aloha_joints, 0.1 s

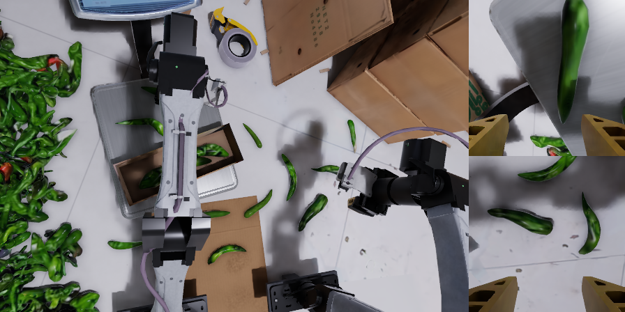R joints -22 94 76 -74 0 -82, 264 -293 227, -2 1 -100, 87 -49 -2, 45. L joints -6 148 148 -74 1 101, 553 128 188, 27 -3 -96, -92 28 -27, 54. Camera 314 177 851, 9 -26 -96, -9 -96 25
[-0.102, 2.583, 2.577, -1.288, 0.014, 1.758, 0.57, -0.391, 1.637, 1.330, -1.286, 0.005, -1.439, 0.48]

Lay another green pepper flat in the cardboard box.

[-0.112, 2.646, 2.670, -1.329, -0.002, 1.787, 0.56, -0.391, 1.637, 1.330, -1.286, 0.005, -1.439, 0.48]
